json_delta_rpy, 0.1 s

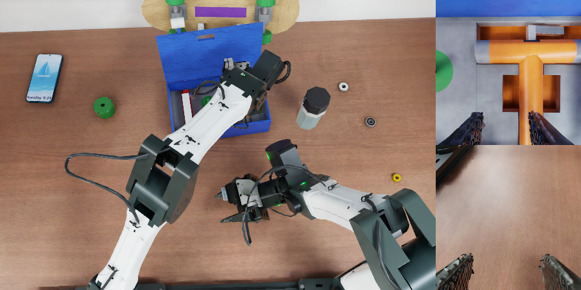R 192 12 72, -15 89 -42, 98 18 2, 49. L 457 -33 67, 40 7 -91, 12 -99 -3, 35. Camera 23 20 891, 37 0 -93, -3 -100 -1

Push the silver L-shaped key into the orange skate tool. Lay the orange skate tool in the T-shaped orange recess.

{"right": {"grip": 0.55}, "left": {"position": {"x": -0.5, "y": 10.4, "z": 1.9}, "rotation": {"roll": -0.2, "pitch": 0.0, "yaw": -0.1}, "grip": 0.44}}
